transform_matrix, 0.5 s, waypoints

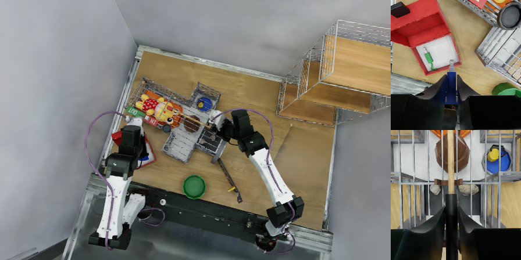R 379 42 159, 16 71 -68, 97 -23 -1, 18. L 226 335 203, 44 14 -89, 30 -95 0, 14. Camera 172 93 1117, 19 4 -98, 23 -97 0
right matrix: 0.160 0.974 0.163 0.379 0.662 -0.228 0.714 0.042 0.732 -0.007 -0.681 0.159; gripper: 0.018
left matrix: 0.846 0.303 0.439 0.226 0.267 -0.953 0.143 0.335 0.462 -0.004 -0.887 0.203; gripper: 0.014

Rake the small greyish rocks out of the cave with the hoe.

right matrix: 0.165 0.974 0.159 0.375 0.671 -0.228 0.706 0.041 0.723 -0.010 -0.691 0.158; gripper: 0.000
left matrix: 0.841 -0.155 0.518 0.246 -0.134 -0.988 -0.078 0.296 0.524 -0.004 -0.852 0.236; gripper: 0.000
